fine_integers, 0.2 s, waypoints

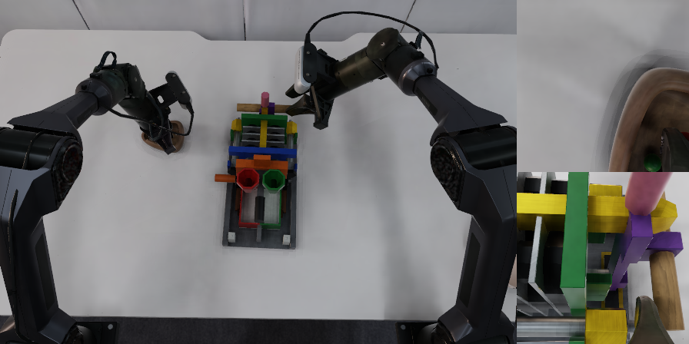R 452 -73 134, 4 67 -74, 100 -6 0, 34. L 436 200 34, 7 -16 -98, -87 -50 2, 9. Camera -1 1 858, 38 0 -92, -1 -100 0
45227,-7349,13377,-18570,-17469,-7119,3430,43627,20043,3394,26224,-15172,2198,941

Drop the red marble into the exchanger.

45226,-7352,13377,-18573,-17465,-7105,3412,43454,19347,8253,26346,-15238,2392,0
